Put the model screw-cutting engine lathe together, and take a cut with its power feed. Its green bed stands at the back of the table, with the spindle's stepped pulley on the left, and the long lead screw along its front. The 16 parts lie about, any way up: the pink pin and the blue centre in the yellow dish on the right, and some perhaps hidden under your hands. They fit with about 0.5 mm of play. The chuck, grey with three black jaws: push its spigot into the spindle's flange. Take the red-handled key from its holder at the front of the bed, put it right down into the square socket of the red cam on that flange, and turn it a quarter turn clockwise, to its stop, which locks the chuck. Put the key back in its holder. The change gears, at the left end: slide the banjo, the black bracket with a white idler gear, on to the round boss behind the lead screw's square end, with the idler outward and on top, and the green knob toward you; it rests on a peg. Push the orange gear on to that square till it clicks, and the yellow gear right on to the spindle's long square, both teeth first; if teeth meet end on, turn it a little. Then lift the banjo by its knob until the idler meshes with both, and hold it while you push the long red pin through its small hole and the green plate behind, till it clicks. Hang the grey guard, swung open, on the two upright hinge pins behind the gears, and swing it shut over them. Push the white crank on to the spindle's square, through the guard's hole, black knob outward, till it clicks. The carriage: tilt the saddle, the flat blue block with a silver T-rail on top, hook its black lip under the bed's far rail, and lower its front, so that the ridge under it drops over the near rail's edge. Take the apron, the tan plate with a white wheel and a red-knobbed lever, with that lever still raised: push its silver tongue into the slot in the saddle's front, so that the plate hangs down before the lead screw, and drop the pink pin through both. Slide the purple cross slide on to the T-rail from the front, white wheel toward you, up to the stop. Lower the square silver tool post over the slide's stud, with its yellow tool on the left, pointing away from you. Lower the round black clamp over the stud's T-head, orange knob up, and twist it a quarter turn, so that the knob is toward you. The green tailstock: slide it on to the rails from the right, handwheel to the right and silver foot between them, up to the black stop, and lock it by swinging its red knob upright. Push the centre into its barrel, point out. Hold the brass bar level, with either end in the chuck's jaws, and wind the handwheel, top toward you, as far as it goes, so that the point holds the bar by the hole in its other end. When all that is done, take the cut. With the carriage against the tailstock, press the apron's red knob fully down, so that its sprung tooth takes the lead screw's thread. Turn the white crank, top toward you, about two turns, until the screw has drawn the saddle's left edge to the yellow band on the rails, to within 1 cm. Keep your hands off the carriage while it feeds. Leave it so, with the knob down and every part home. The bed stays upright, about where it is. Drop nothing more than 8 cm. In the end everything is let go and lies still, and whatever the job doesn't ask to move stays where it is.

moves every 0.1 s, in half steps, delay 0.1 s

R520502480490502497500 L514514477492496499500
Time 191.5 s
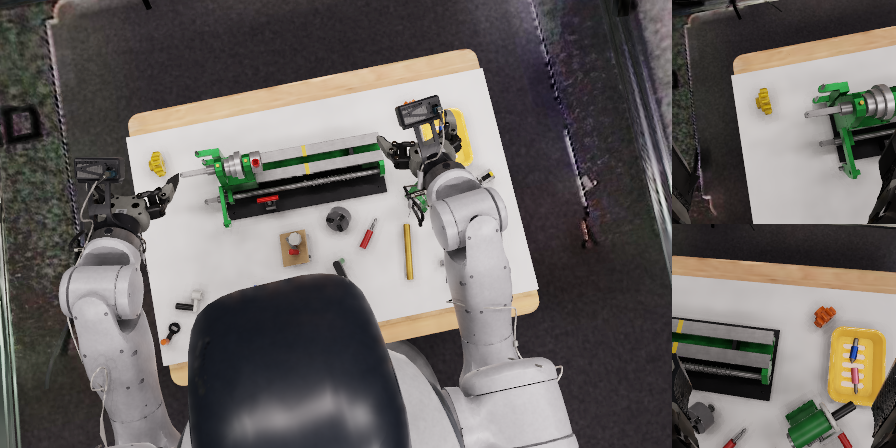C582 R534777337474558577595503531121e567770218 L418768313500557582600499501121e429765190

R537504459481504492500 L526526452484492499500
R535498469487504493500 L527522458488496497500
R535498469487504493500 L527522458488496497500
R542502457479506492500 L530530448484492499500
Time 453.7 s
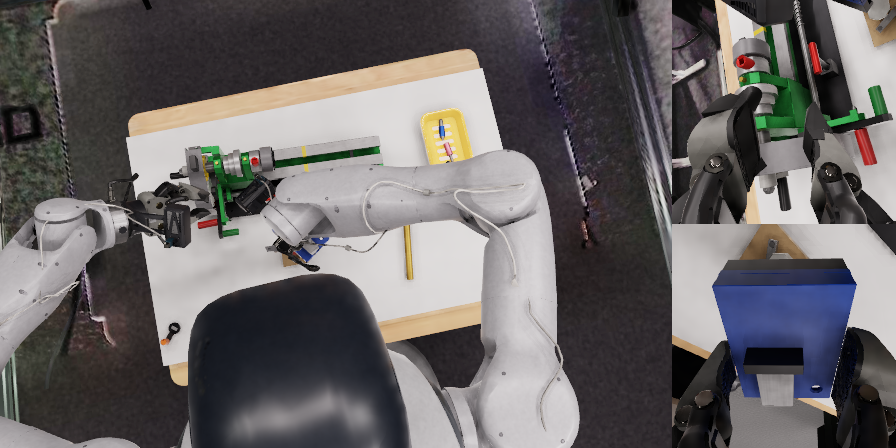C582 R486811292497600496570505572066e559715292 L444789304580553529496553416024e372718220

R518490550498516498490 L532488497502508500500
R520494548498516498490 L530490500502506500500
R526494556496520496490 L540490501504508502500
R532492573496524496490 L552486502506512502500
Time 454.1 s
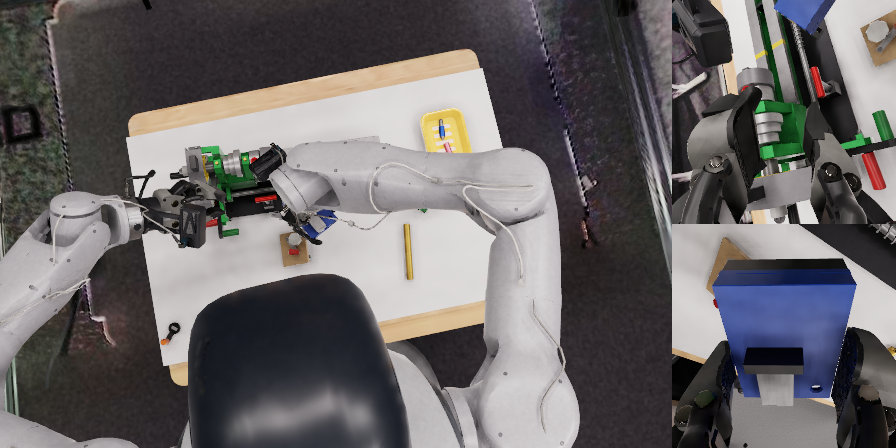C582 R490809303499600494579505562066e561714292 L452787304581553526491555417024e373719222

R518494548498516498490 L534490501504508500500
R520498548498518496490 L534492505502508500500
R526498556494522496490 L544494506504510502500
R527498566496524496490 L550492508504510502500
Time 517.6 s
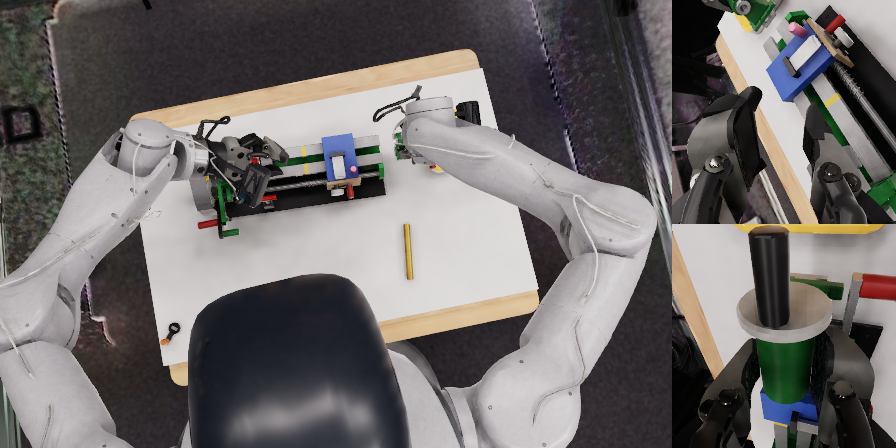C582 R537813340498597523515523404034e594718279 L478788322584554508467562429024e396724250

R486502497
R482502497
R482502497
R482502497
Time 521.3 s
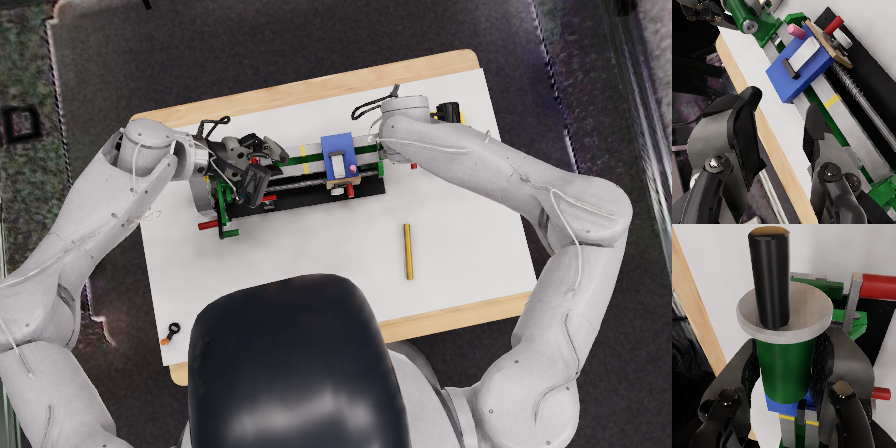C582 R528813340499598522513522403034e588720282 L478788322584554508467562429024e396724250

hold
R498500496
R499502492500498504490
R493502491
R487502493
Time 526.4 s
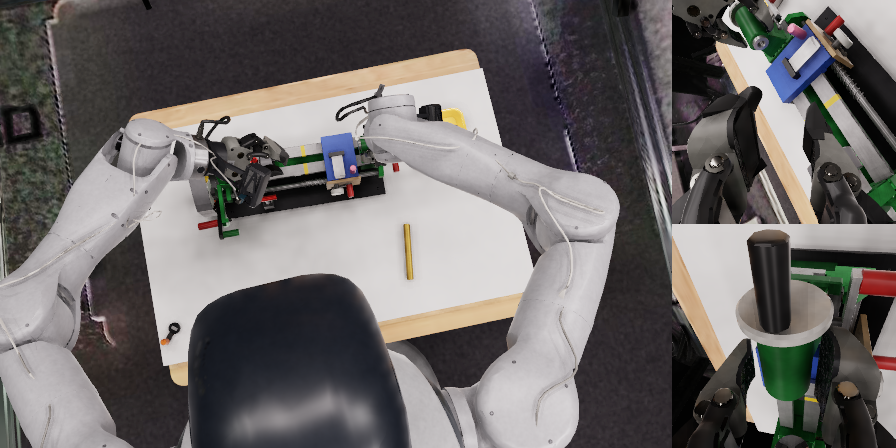C582 R519812338493598519514519403041e585720284 L478788322584554508467562429024e396724250

R499442490504500502500
R497444488506498504500
R488464475513492515500
R479480466520488526500
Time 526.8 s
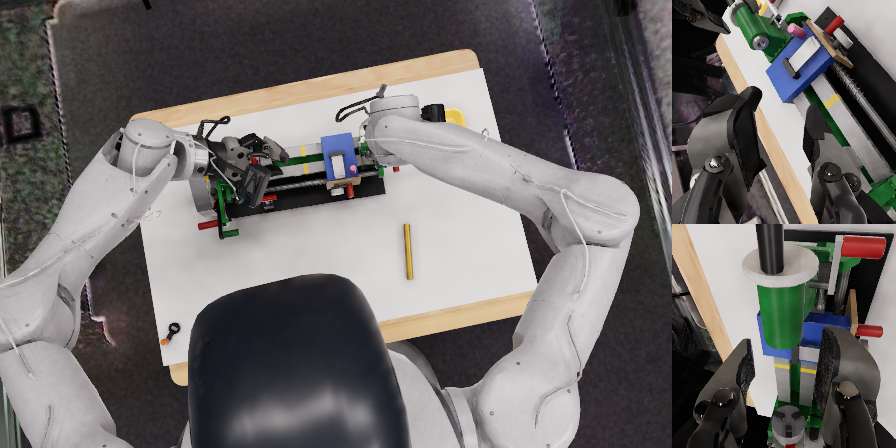C582 R517802335489597522515523404041e590717282 L478788322584554508467562429024e396724250

R487494457520488528500
R499496460522488526500
R513498467524488522500e563510439
R521502470524490520500e559510437
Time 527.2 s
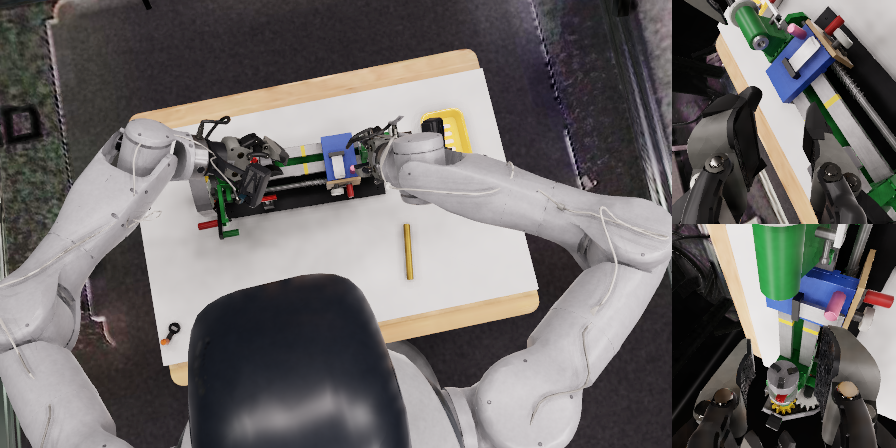C582 R513798330468587537517544412041e602717273 L478788322584554508467562429024e396724250

R528506478524490522500
R534510483526490520500
R545518488527490516500
R547522490527488516500
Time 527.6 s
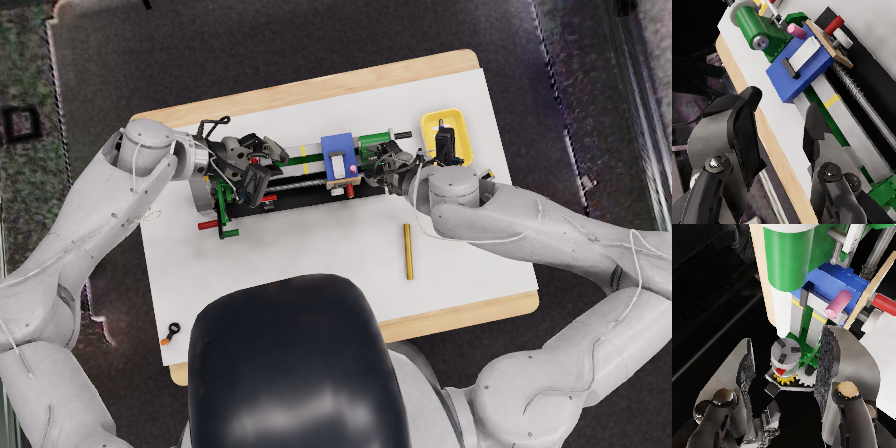C582 R517797327451571551515564425041e612718262 L478788322584554508467562429024e396724250

R556528499529490514500
R562534503529492512500
R564540507527490512500
R563542509527488510500
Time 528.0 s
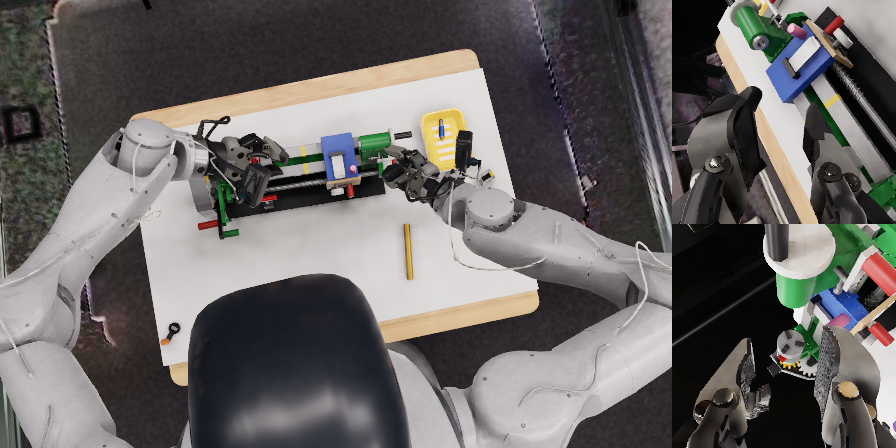C582 R526799328438550560511582444041e616717255 L478788322584554508467562429024e396724250

R546534506516494503500
R532532503510496501500
R523522508516492505500
R532530507514494503500
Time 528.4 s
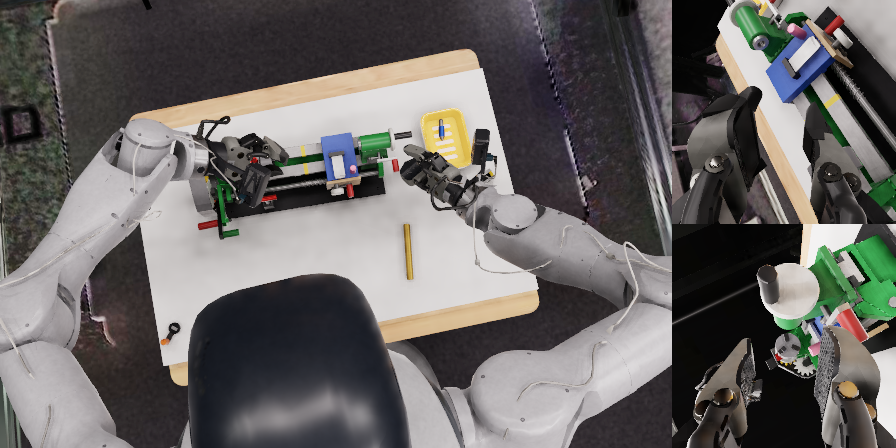C582 R534803330432538563509590457041e616720254 L478788322584554508467562429024e396724250

R526528504510494503500
R518522501508494503500
R507518507
R499514508502498500500
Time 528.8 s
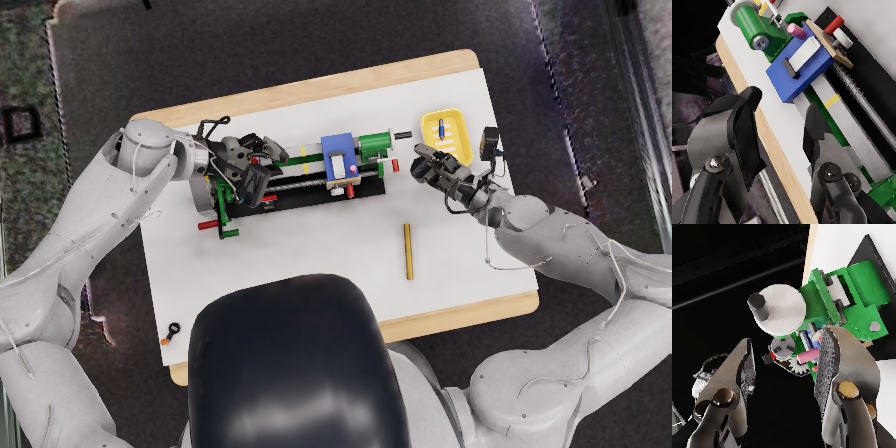C582 R539807332429531563509593464041e613724256 L478788322584554508467562429024e396724250

R493510507
R495510510504498502500
R493510509
R496510506
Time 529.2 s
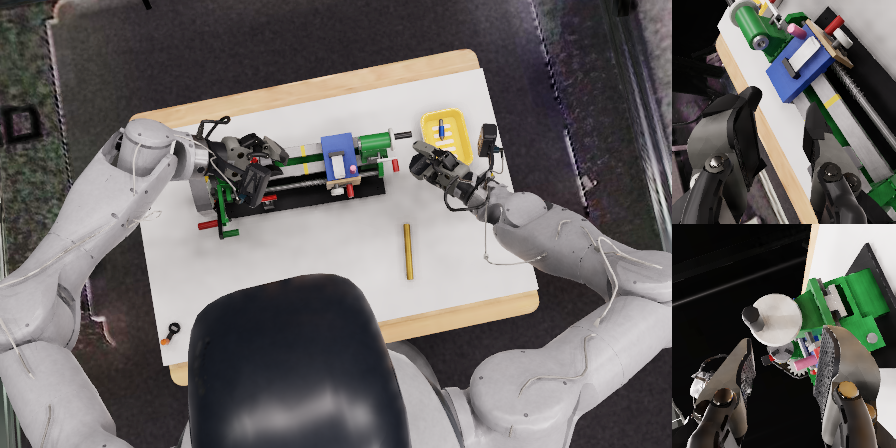C582 R538809334428529563508594466041e611726257 L478788322584554508467562429024e396724250

R496504502
hold
hold
hold
R500502500500500500467
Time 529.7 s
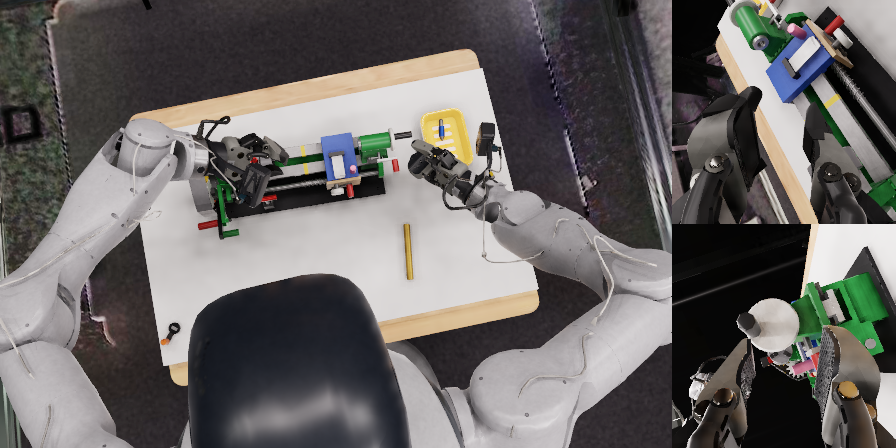C582 R538810335428529563508594466041e610727258 L478788322584554508467562429024e396724250

R500502500500500500467
R500500500500500500480
hold
hold
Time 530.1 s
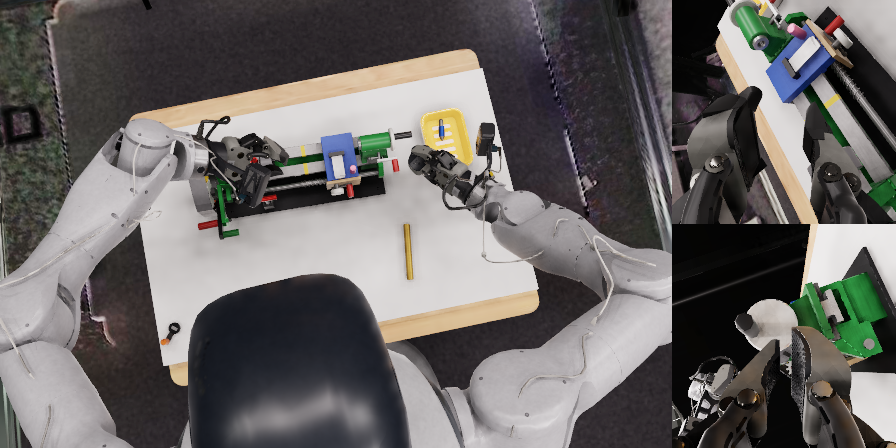C582 R538810335428529563508594466007e610728258 L478788322584554508467562429024e396724250

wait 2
R496502504
R491504507
R491504507
R491504507
R489504509
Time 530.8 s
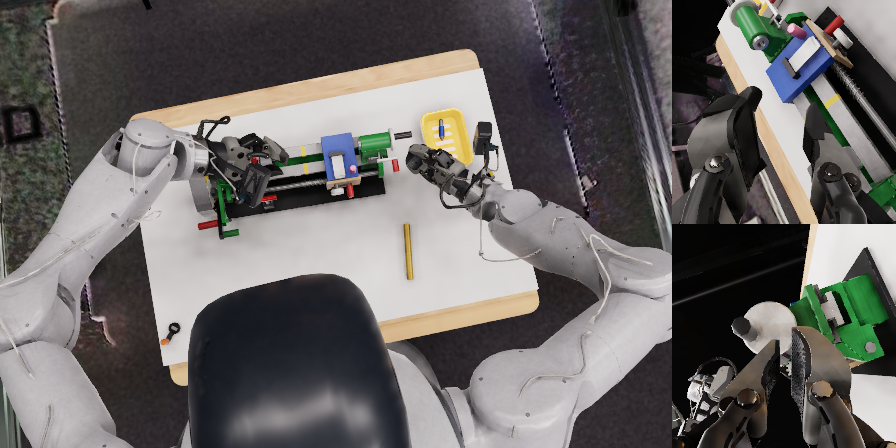C582 R536811336427529562508594466007e609728259 L478788322584554508467562429024e396724250

R489502509
R489502509
R491502511
R491502509
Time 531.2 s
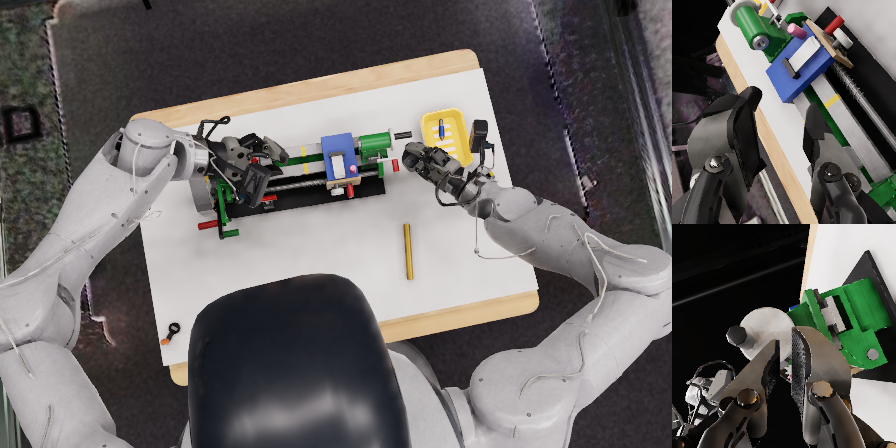C582 R535812337427529562508594466007e608729260 L478788322584554508467562429024e396724250

R489502507
R485502507
R490500505
R490498503
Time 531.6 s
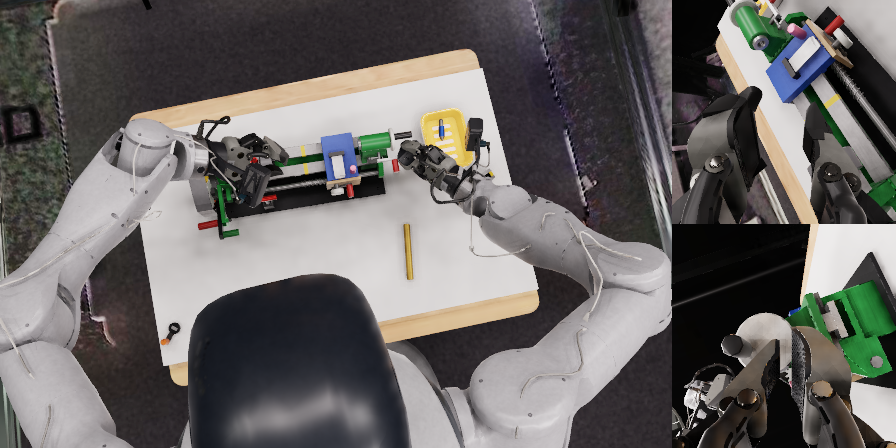C582 R532812338428529563508594466007e607730261 L478788322584554508467562429024e396724250

R488500501
R488500499
R486498497
R484500497
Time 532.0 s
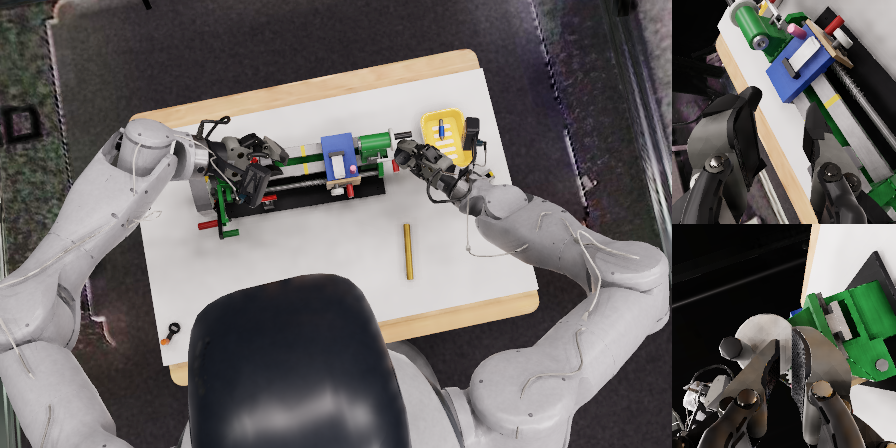C582 R531812338428529563508594466007e606731261 L478788322584554508467562429024e396724250

R480500496
R480500494
R482498497
R486498497
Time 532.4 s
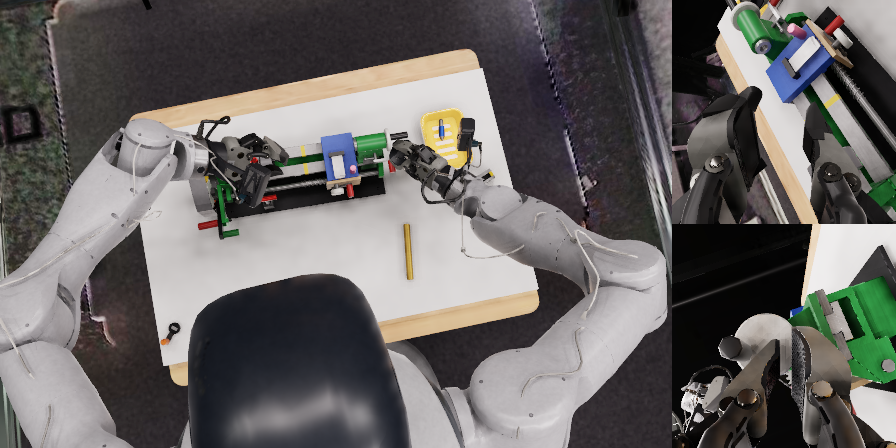C582 R528812338428529563508594466007e606731262 L478788322584554508467562429024e396724250

R486498497
R488500497
R488498497
R492498497
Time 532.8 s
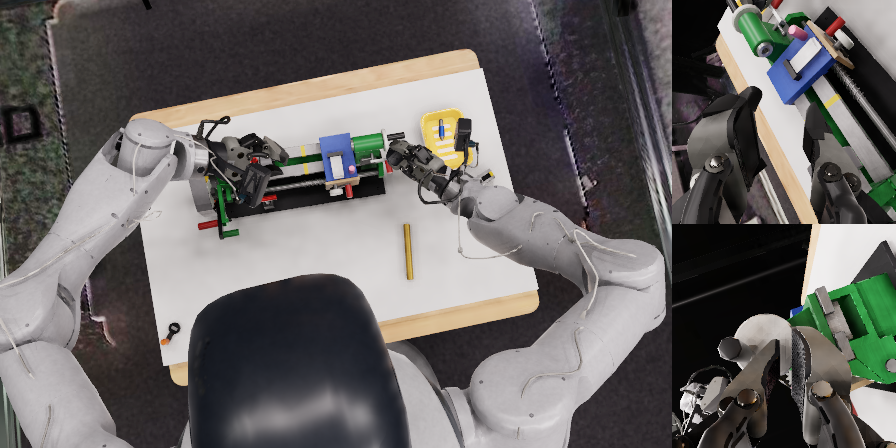C582 R527812338428529563508594466007e605731262 L478788322584554508467562429024e396724250

R494498498
R494498498
R494498498
R494498498
R494498498
R494498498
R496498498
R496498498
R494498498
R494498498
R496498498
R496498498
R494498498
R494498498
R496498498
R496498498
R494498498
R494498498
R496498498
R496498498
R494498498
R494498498
R496498498
R517494489502498500515
R538490479502498500515
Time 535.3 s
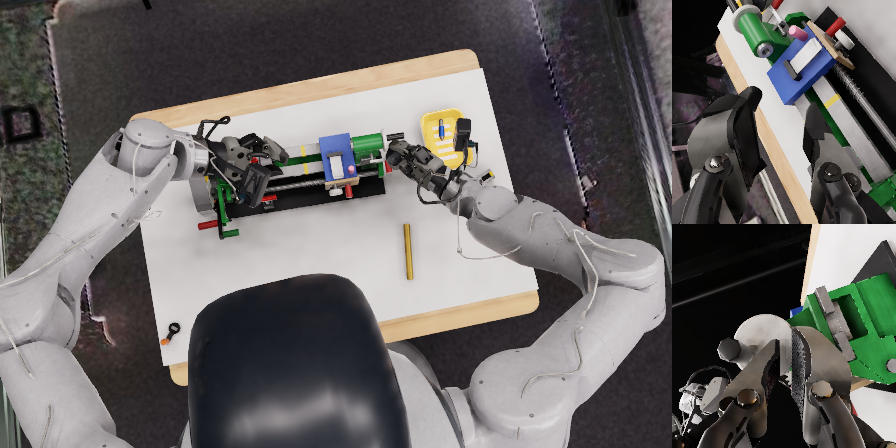C582 R527812337428529563508594466009e606731261 L478788322584554508467562429024e396724250

R552490472500500498510
R557492466
R542506481501492484500
R528522498506484470500
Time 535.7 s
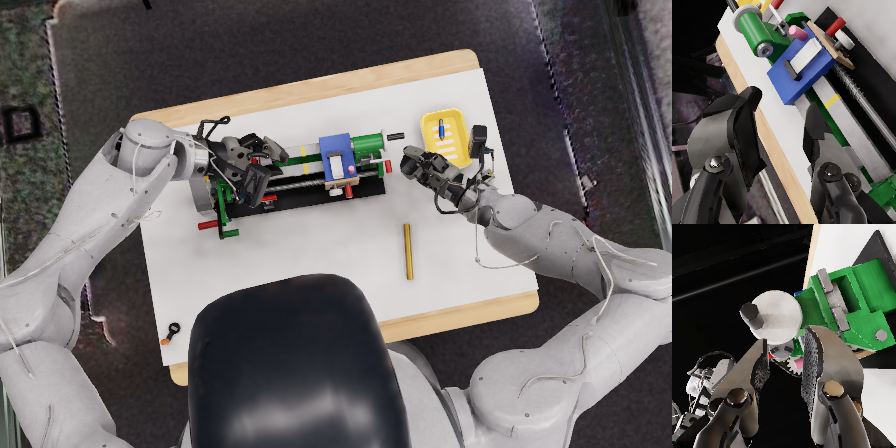C582 R534810332427530561511594467021e610727258 L478788322584554508467562429024e396724250

R518516505511482469500
R514512501511482469500
R509506491510480471500
R503498486512480471500
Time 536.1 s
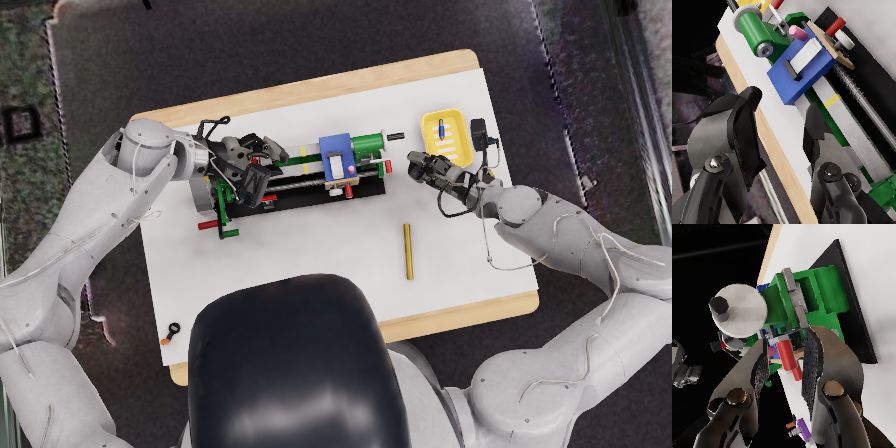C582 R537814330426542553536591477021e612723259 L478788322584554508467562429024e396724250

R502494480514480471500
R500490476514478473500
R500486474512478473500
R500480474514480473500e520478476
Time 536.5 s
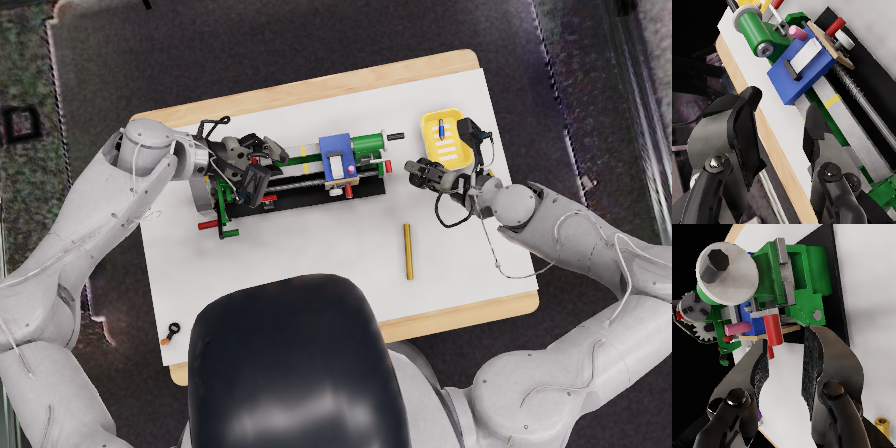C582 R536813325428553545557582493021e614719257 L478788322584554508467562429024e396724250

R500474472514480475500e522478472
R501472468514480475500
R497486486509488485500
R492498505
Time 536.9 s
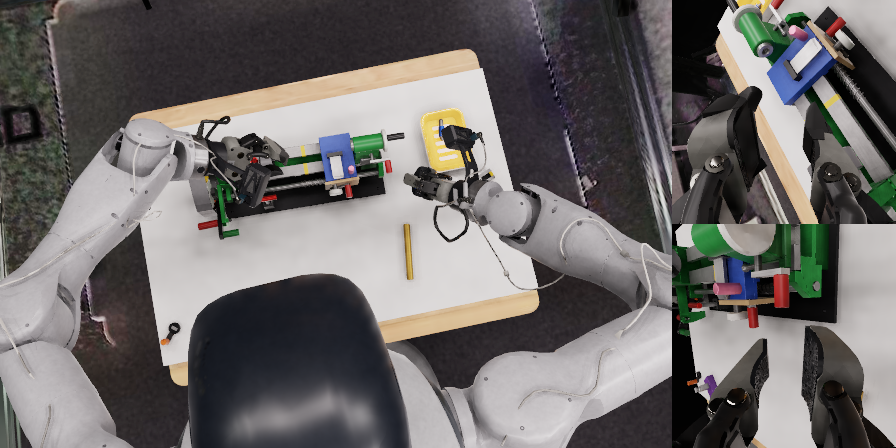C582 R535810319433562540571570510021e618715253 L478788322584554508467562429024e396724250

R493510509
R493512507
R494512505
R494512505
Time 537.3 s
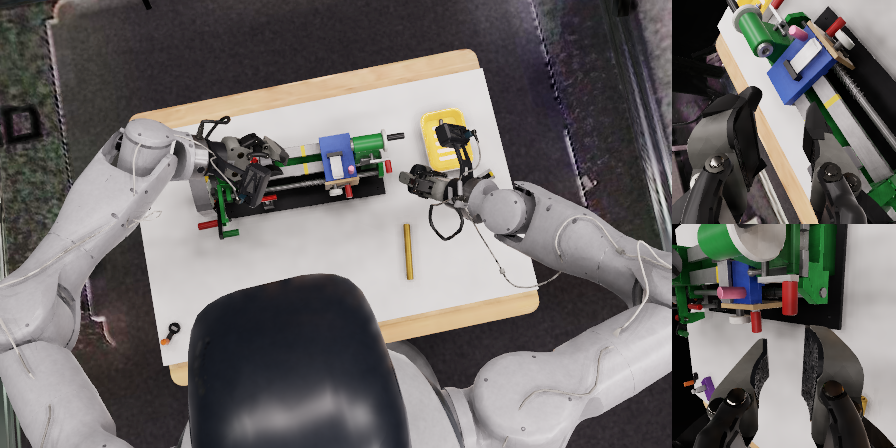C582 R533810320433562540571569512021e617716255 L478788322584554508467562429024e396724250

R498510506
R502508504
R504504500
R504504500
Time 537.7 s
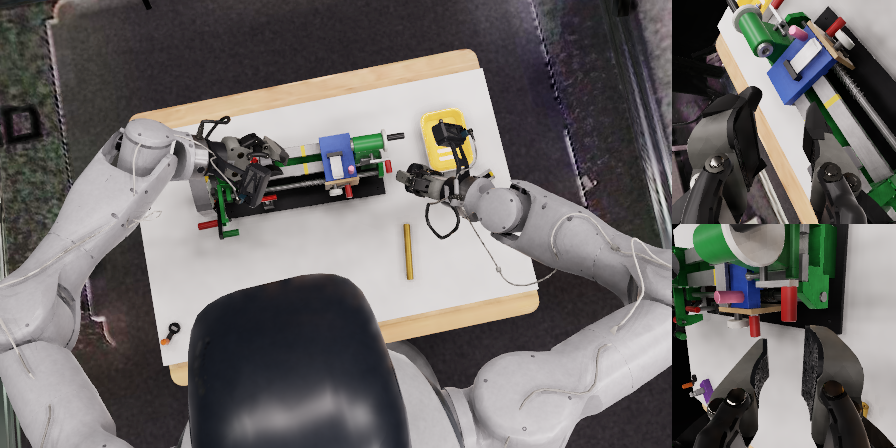C582 R532811321433562540571569512021e616717256 L478788322584554508467562429024e396724250

R504504500
R504502500
R504502500
R504502500
R504502500
R504502500
R504502500
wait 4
R498504504
R493508507
R487510509
R488506505
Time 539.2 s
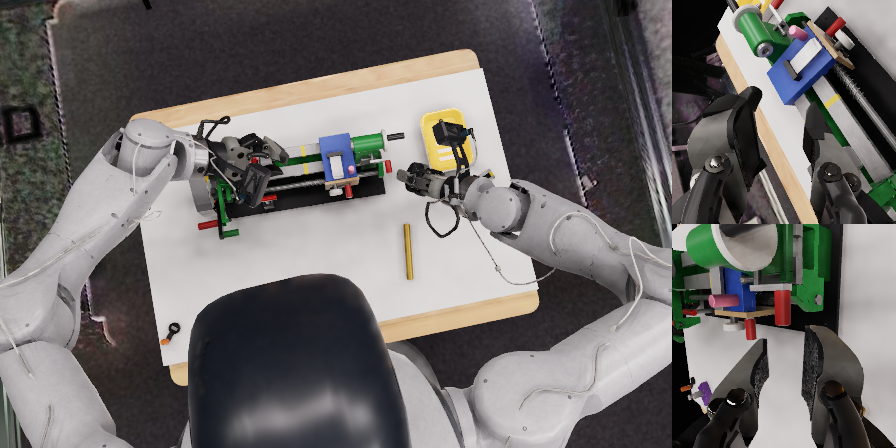C582 R532813322433563540571569511021e615717257 L478788322584554508467562429024e396724250

R490504505
R487506507
R485508509
R487506507
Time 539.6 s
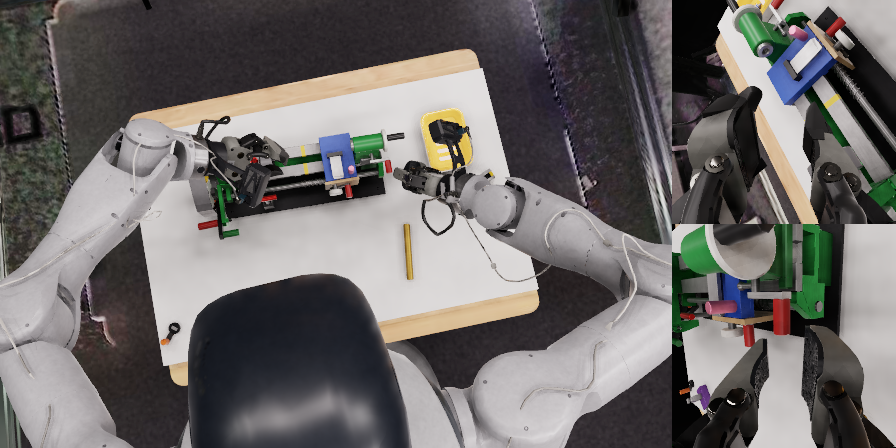C582 R531814323433563540571569511021e614719258 L478788322584554508467562429024e396724250

R489504507500498500500
R487506507
R485506509
R485506507
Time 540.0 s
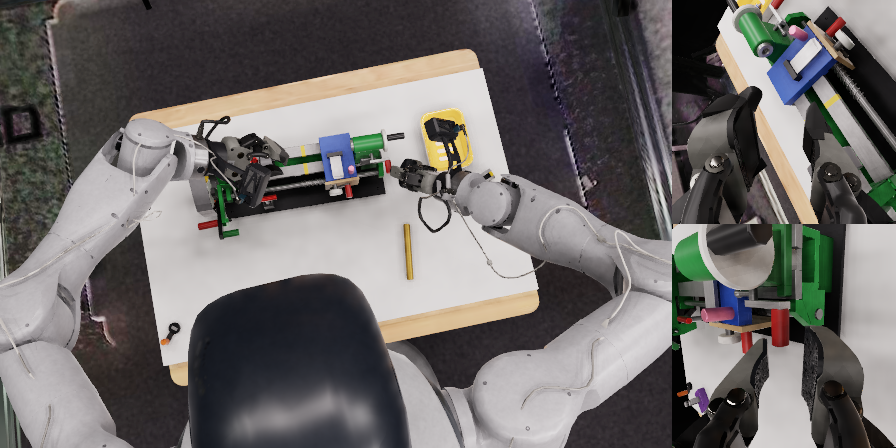C582 R529816325433563540572569511021e612720260 L478788322584554508467562429024e396724250

R485508507
R488506503
R486504503
R484502505
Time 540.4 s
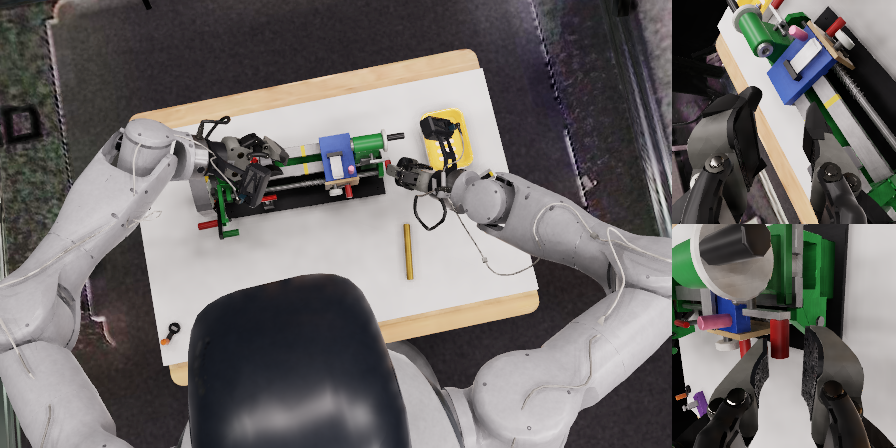C582 R528817326433563540572569511021e611721261 L478788322584554508467562429024e396724250

R486500505
R488494501
R490488499
R490488497
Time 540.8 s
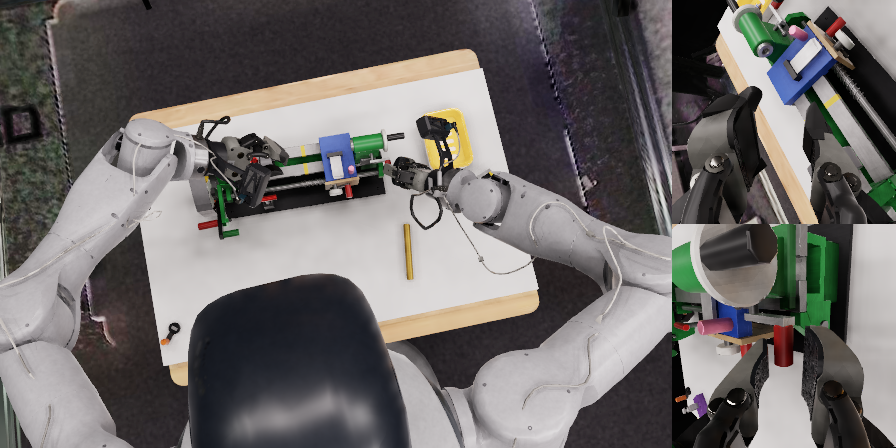C582 R526817326433563540572569511021e610722262 L478788322584554508467562429024e396724250

R494486502
R494484502
R494484502
R492482501
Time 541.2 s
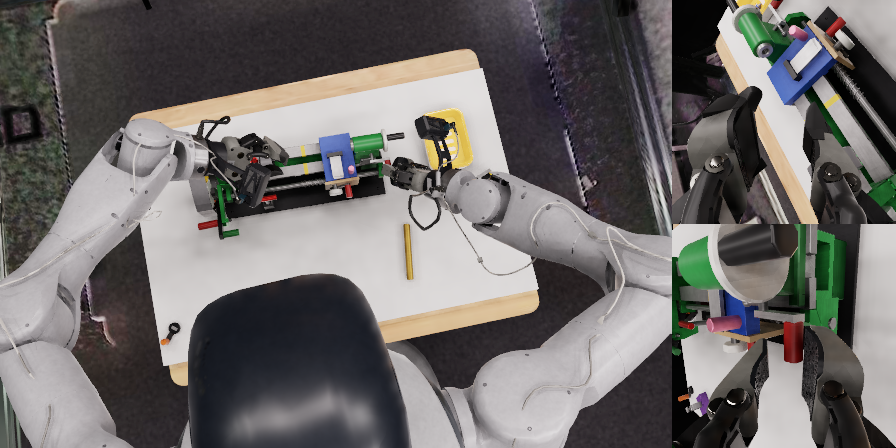C582 R525816325434563540572569511022e611721262 L478788322584554508467562429024e396724250

R488482501
R488482503
R484482501
R480480500
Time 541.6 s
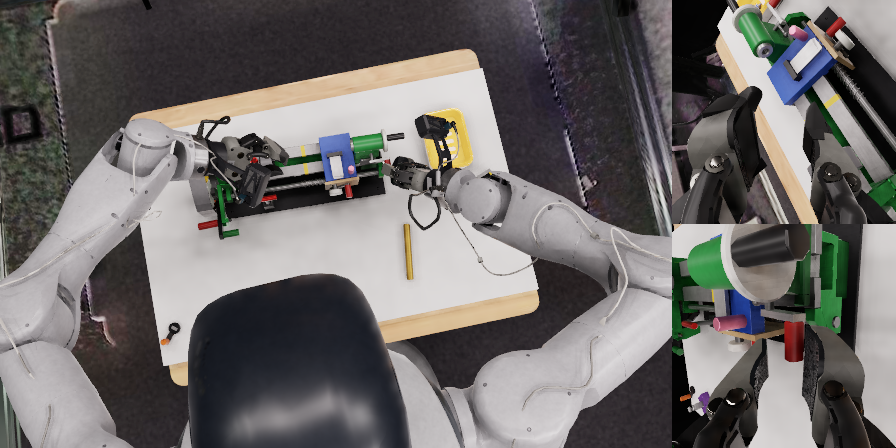C582 R525814325434564540573568511022e611720261 L478788322584554508467562429024e396724250

R480480500
R476478500
R472478500
R472478500
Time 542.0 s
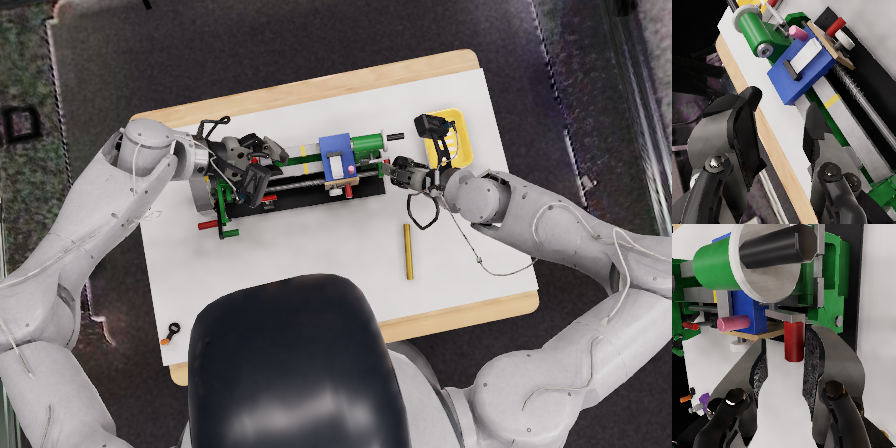C582 R525813325435565540573567510023e612720261 L478788322584554508467562429024e396724250

R468480497
R500500500500500500500
R500500500500500500500
hold
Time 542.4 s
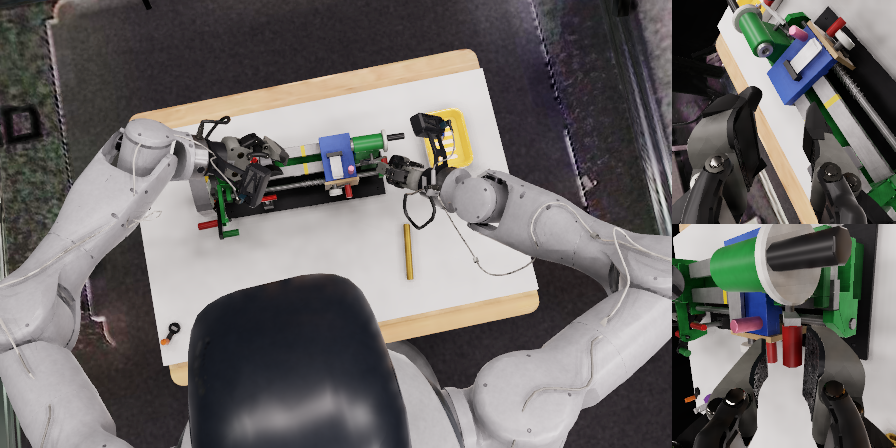C582 R523812326435564540573568510023e611720261 L478788322584554508467562429024e396724250

R494496498
R496498500
R492494499500498502500
R486492497502494502500
R488492499
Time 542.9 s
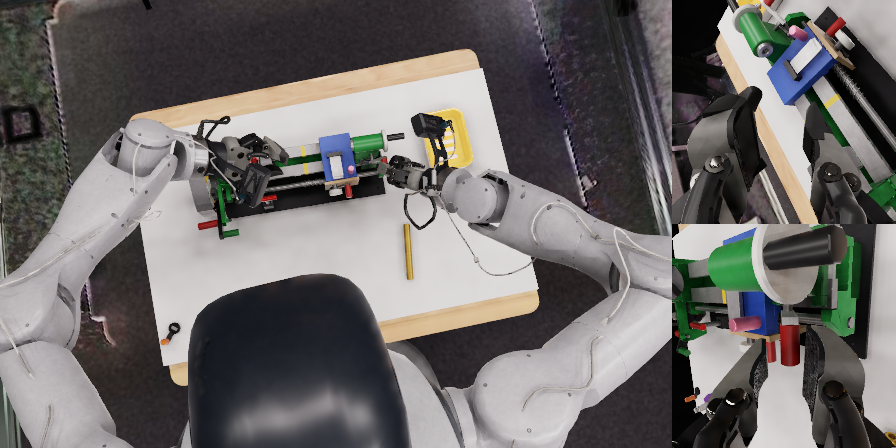C582 R523812325434564540572568511023e611720261 L478788322584554508467562429024e396724250

R486492499
R482488499
R482488499
R480488498
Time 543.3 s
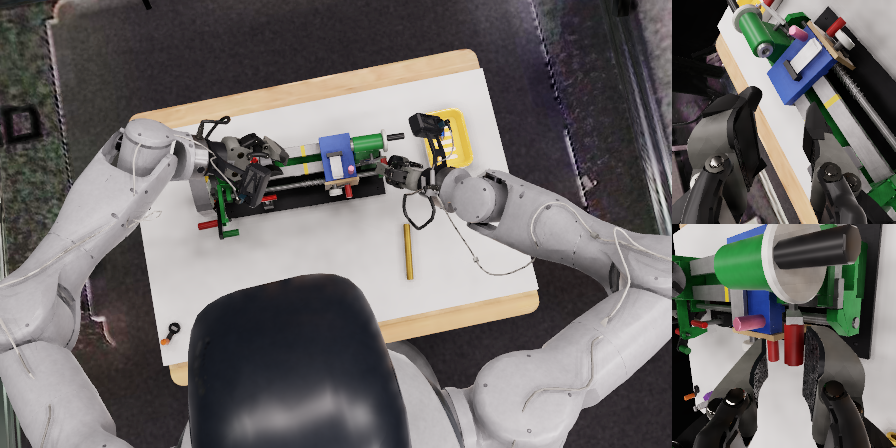C582 R522811325434564539573568512023e611720262 L478788322584554508467562429024e396724250

R478490498
R478490498
R476490498
R476490498
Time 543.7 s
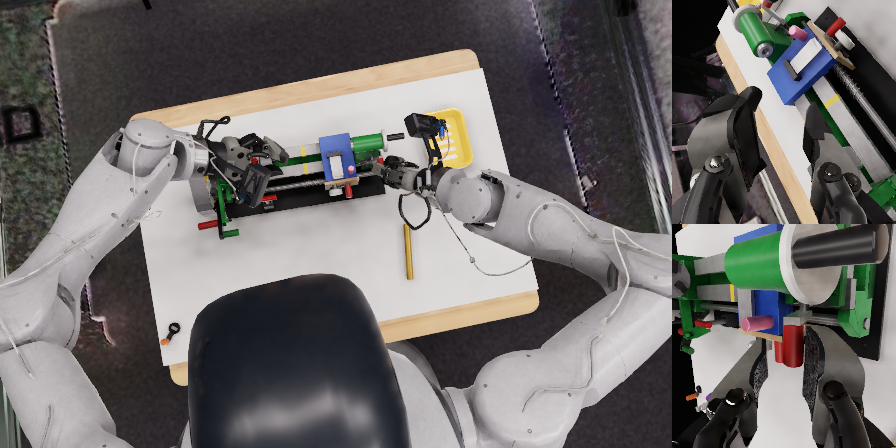C582 R520811325434564539573568512023e611720262 L478788322584554508467562429024e396724250

R478490498
R480492498
R480492498
R478492496
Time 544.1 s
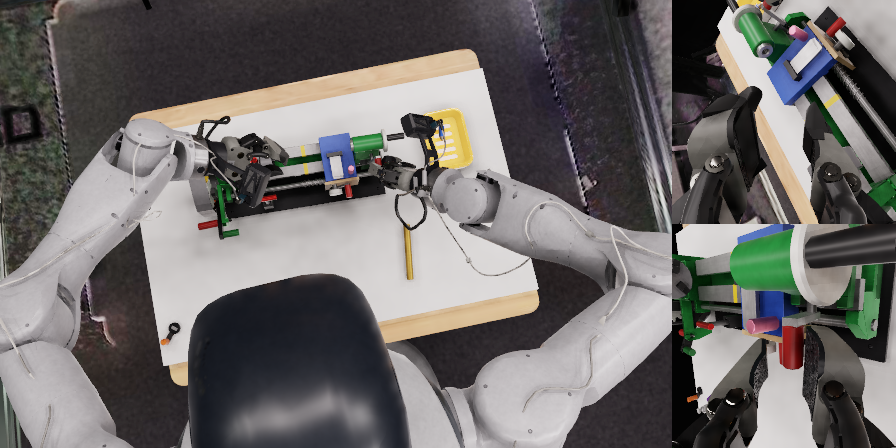C582 R519811325434564540573568512023e610720263 L478788322584554508467562429024e396724250

R478492496
R478494496
R480494496
R480494496
